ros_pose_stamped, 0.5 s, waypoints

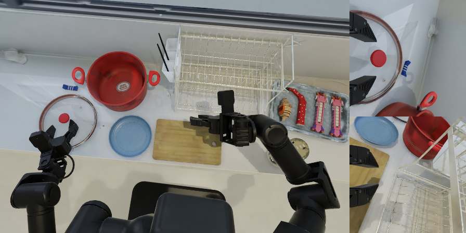R 416 -19 132, 29 54 -79, 40 -82 -41, 37. L 330 545 83, 72 36 -59, 44 -90 0, 73. Camera 147 35 1019, 29 4 -96, 13 -99 0
right_pose: {position: {x: 0.4163, y: -0.0189, z: 0.1321}, orientation: {x: -0.932, y: -0.160, z: -0.200, w: 0.257}}
right_gripper: {position: 0.0365}
left_pose: {position: {x: 0.3299, y: 0.5446, z: 0.0828}, orientation: {x: -0.868, y: -0.204, z: -0.441, w: 0.102}}
left_gripper: {position: 0.0734}

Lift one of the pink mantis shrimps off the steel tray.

right_pose: {position: {x: 0.4307, y: -0.1634, z: 0.1683}, orientation: {x: -0.964, y: -0.096, z: -0.165, w: 0.186}}
right_gripper: {position: 0.0496}
left_pose: {position: {x: 0.3301, y: 0.5456, z: 0.0836}, orientation: {x: -0.868, y: -0.206, z: -0.439, w: 0.102}}
left_gripper: {position: 0.0735}
